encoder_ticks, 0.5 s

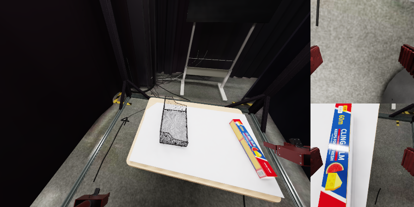R joints 108 -50 -52 -115 53 75 -7, 517 -609 131, 68 -3 -73, -4 -100 0, 92. L joints 74 90 -78 -82 8 46 -16, 356 398 -299, 31 -1 -95, 1 -100 2, 92. Base. Camera 289 1 673, 70 1 -71, 0 -100 -2
3281,1480,1462,737,2654,2900,1965,92,2893,3070,1156,1114,2145,2569,1866,92,0,0,2048

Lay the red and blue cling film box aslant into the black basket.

3281,1480,1462,737,2654,2900,1965,92,2893,3070,1156,1114,2145,2569,1866,92,23,10,2059
